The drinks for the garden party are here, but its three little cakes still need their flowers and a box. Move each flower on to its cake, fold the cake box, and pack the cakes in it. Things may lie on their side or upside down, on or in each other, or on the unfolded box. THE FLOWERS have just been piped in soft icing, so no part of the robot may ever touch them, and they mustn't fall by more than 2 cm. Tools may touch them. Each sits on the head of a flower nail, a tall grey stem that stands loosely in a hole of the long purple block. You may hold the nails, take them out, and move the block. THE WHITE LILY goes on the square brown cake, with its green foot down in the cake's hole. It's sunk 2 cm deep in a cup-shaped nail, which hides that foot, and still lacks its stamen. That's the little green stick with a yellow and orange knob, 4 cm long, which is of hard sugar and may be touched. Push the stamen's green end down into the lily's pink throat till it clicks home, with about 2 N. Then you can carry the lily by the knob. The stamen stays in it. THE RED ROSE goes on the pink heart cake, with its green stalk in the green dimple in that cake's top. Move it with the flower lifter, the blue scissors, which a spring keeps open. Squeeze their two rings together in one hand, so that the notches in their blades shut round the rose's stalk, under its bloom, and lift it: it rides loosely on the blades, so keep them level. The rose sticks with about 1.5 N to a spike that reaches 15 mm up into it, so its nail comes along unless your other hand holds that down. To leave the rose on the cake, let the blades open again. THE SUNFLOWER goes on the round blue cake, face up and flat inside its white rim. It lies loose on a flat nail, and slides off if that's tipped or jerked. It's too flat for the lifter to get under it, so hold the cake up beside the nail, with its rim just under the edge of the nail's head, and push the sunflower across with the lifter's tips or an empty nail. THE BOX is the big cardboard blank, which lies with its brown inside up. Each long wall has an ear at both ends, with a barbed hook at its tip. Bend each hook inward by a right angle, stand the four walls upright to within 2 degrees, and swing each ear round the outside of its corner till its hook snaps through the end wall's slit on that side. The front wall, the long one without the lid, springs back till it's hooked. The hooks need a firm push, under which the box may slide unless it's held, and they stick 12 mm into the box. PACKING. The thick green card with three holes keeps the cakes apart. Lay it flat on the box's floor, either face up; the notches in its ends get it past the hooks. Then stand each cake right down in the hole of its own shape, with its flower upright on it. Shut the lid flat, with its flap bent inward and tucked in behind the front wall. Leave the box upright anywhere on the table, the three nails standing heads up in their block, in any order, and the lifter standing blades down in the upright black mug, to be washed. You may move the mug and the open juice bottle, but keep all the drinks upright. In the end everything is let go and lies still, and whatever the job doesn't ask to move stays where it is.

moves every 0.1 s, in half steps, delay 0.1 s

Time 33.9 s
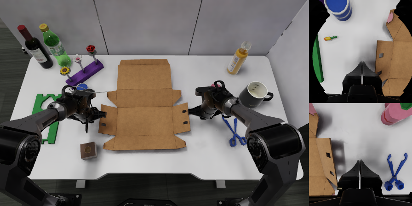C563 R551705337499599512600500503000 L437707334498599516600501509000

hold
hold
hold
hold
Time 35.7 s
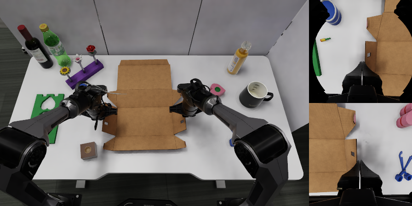C563 R531696336502599512600498501000 L449699334494599515600505508000

R431500496 L577486506503500493500
R431506496 L573494505501500493500
R433510495 L564500503
R448514494 L550504502
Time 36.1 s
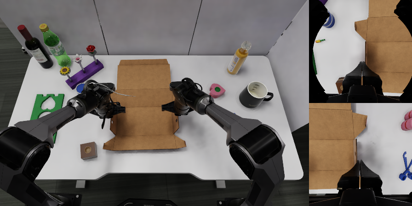C563 R523694336501599514600499502000 L458697335496599516600503507000

R465518492 L536504500
R488506493 L514494501
R503494493 L500482500
R515482494 L488470498
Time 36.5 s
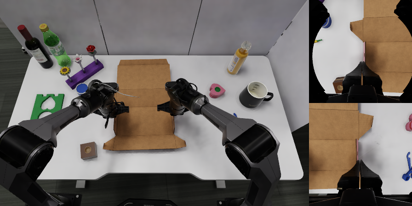C563 R521694336500599514600499502000 L460697335497599516600502507000

R525472494 L480460499
R519476495 L483468502
R516488493 L490480502
R509498492 L499490502
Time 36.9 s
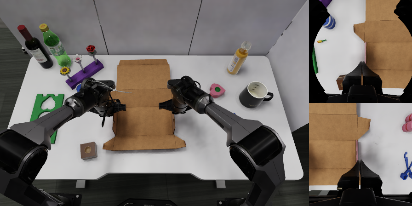C563 R523690336498599514600501502000 L457692335498599516600501507000

R506500492 L502494501
R505500494 L503492503
R505500494 L503492503
R507500495 L502492504
R505500494 L503492503
R505500494 L503492503
R505500494 L503492503
R505500494 L502494504
R505500494 L503492503
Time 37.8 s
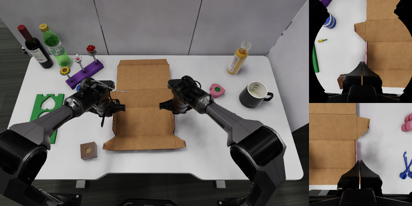C563 R523690336499599514600501502000 L457692335498599516600501507000

R505500497 L503494503
L500496503
L500496503
L502496501
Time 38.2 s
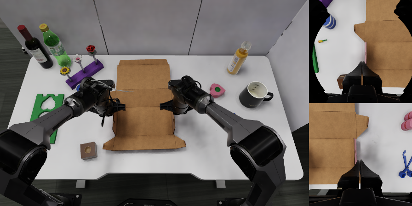C563 R523690335500599513600500502000 L457692335498599516600501507000

L502496501
L502496501
L502496501
L502496501
L502496501
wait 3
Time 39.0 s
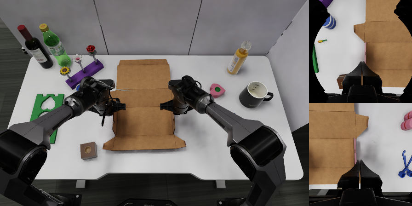C563 R524690335500599513600500502000 L458691335498599516600500507000

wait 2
R520498498503498503500 L472504503502484501514
R541494497506496505500 L447508506503468503509
R567492493509494505500 L432510505503458505514
R578490496514494508500 L432514502503458505508
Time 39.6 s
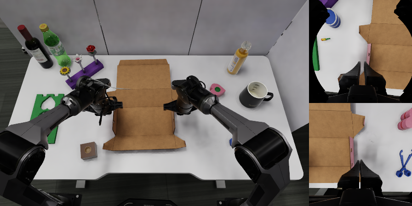C563 R530689334499599514600501503000 L452691336496599516598501520012

R574492498514494508500 L442512502503464505505
R565492499514494508500 L436514503505462504510
R558492498512494507500 L428514504503456505510
R536496500509494505500 L419516505503452505515
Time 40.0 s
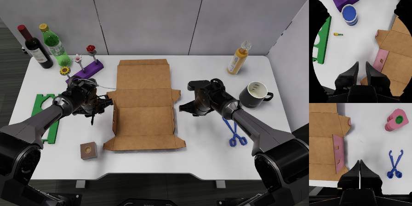C563 R542687333494598519600505506000 L442693337490598516591503541025

R514498501506496502500 L417516505505450507510
R502502501 L418516503506450505514
L418516503506450505510
R496502502 L418516503505450507514
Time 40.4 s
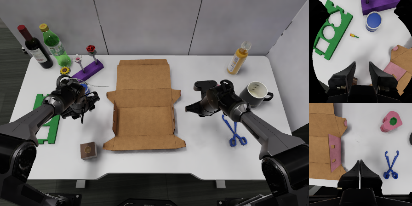C563 R545687333493598521600505507000 L428694338483598514576503565043

R496502502 L418516503505450507510
R496502502 L419518502503450505514
R496502502 L419522502503450505510
R496502502 L419524502501450506514
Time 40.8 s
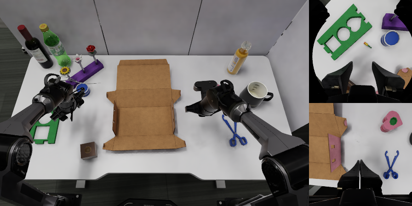C563 R545687333493598521600505507000 L415695339477597512555503584060

R496502502 L419522505502450507510
R497502500 L418520506503452505515
L418518506503452505510
L445514505502466504505
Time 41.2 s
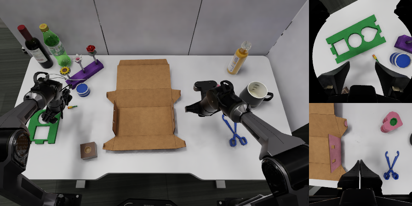C563 R545687333493597522600506508000 L402697341473596507529501596078

L451514504501470506510
L452514502501470506510
L449516500499470504506
L463514498497478503500
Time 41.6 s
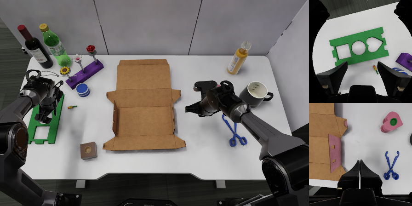C563 R545687333493597522600506508000 L394698342470595505513499599087

L470512496497482503510
L473512496497484503509
L473512496497484503505
L474512497497486503500
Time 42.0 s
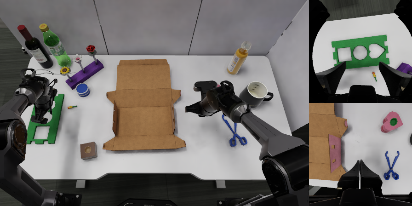C563 R545687333493597522600506508000 L390698342469595503504498600096

L477512497497486503500
L477512497497488503500
L477512497497488503500
L480512497497490503500
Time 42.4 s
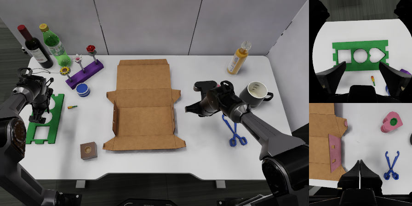C563 R545687333493597522600506508000 L386698343469595501497498600096

L487512494496492502500
L492512494496496502500
L494510495
L495510496
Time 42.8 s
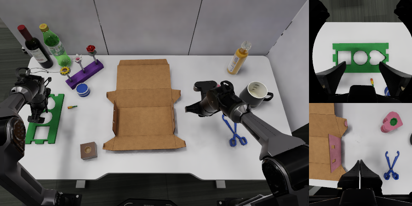C563 R545687333493597522600506508000 L385699343469595501495497600096

L495510496
L497510495
L497510495
L497508495
L498508496
L498508496
L498508496
L498508496
L498508496
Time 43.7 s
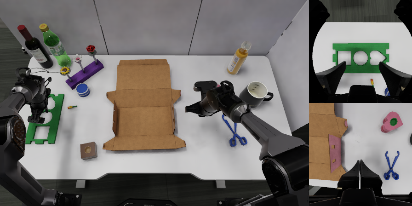C563 R545687333493597522600506508000 L385699343468595500494498600096

L498506496
L500504497
hold
hold
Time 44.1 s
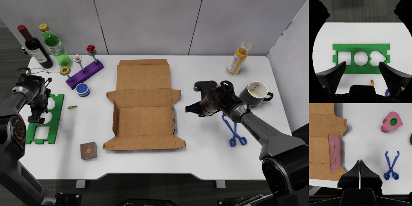C563 R545687333493597522600506508000 L385700343468595499494499600096

L497518497
L494534498
L490552497
L488564498
L491546498
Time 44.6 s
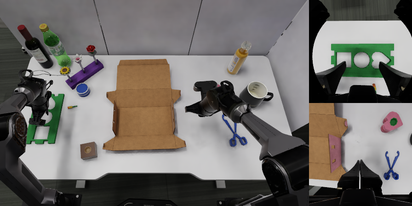C563 R545687333493597522600506508000 L383706342468595498494500600096

L493542499
L493538499
L494534498
L495522496
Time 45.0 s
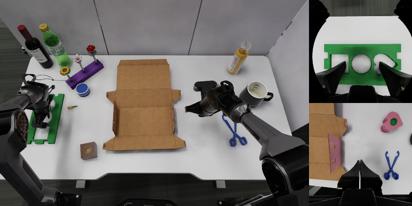C563 R545687333493597522600506508000 L382712342468595498494500600096

L498510499
L500506497
L500506497
L500506497500500500494
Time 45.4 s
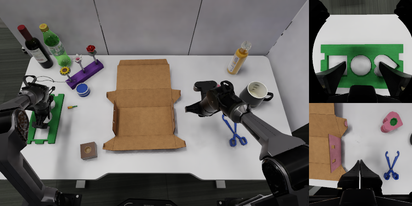C563 R545687333493597522600506508000 L382713342468595499494499600096

L500504497500500500494
L501504498500500500488
L503504497500500500488
L503504497498500499488
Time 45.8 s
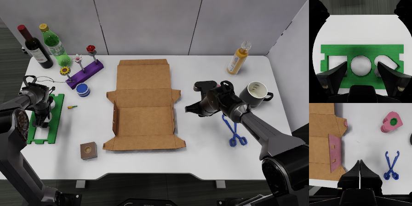C563 R545687333493597522600506508000 L382713342467594499494499600083

L503504497498500499488
L503504497498500499494
L503504497498500499494
L503490497498500499494
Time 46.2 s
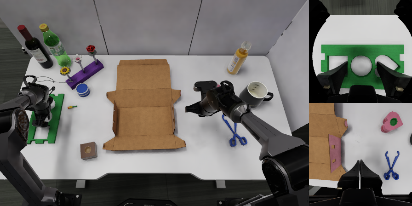C563 R545687333493597522600506508000 L382713342467594499494499600082

L503478497498500499504
L503468497
L501458498
L502462504
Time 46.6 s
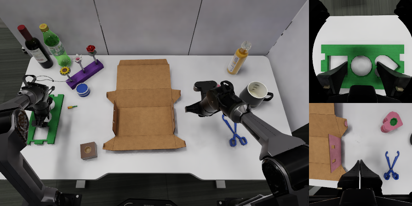C563 R545687333493597522600506508000 L382711341468595496493502600082

L502472507
L502480507
L502484507
L501484508
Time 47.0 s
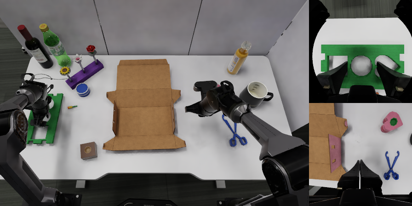C563 R545687333493597522600506508000 L382709341468594496493502600082

L501484508
L501484508
L502484507
L502484507
L501484508
L501484508
L502486507
L502486507
L502486507
L502486507
L502486507
L501488506
L501492506
L500496503
